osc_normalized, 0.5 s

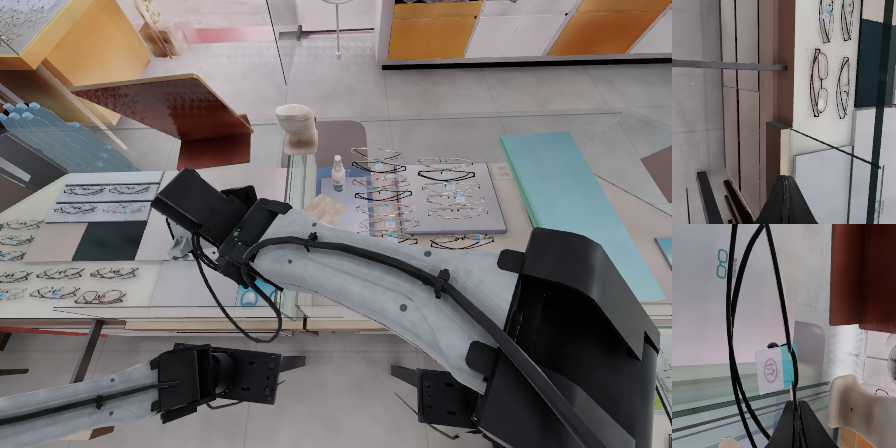R 266 213 351, 59 43 -68, 68 20 71, 2. L -94 656 283, 41 32 -85, 88 10 46, 0. Camera 52 0 767, 43 8 -90, 9 -99 -4

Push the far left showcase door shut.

[-0.016, -0.405, 0.004, -0.009, 0.001, -0.107, 1.00, -0.357, -0.044, -0.045, 0.041, 0.144, 0.027, 1.00]
